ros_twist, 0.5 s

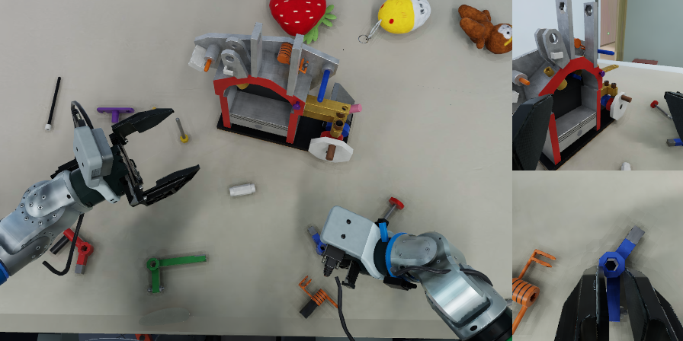R 203 -152 24, 22 54 -81, 92 -38 0, 17. L 306 55 180, 45 -89 10, -89 -45 1, 81. Camera 80 -42 663, 36 0 -93, 0 -100 0

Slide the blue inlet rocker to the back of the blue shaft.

right_twist: {linear: {x: 0.023, y: -0.003, z: 0.089}, angular: {x: -0.11, y: -0.36, z: 0.02}}
right_gripper: {position: 0.000}
left_twist: {linear: {x: 0.000, y: 0.000, z: 0.000}, angular: {x: 0.00, y: 0.00, z: 0.00}}
left_gripper: {position: 0.082}
